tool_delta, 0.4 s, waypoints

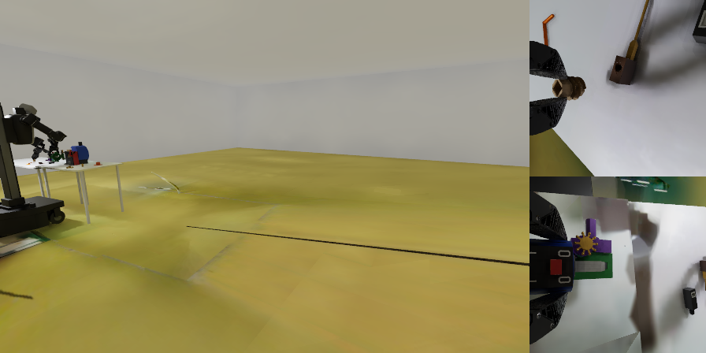R -2850 448 3340, -43 87 25, 48 -2 88, 62. L -3293 505 3533, -50 87 -1, 1 0 -100, 22. Camera 562, 0 21 98, 100 0 0

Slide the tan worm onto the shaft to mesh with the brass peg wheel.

R500500500500500500459 L533522451483523505478
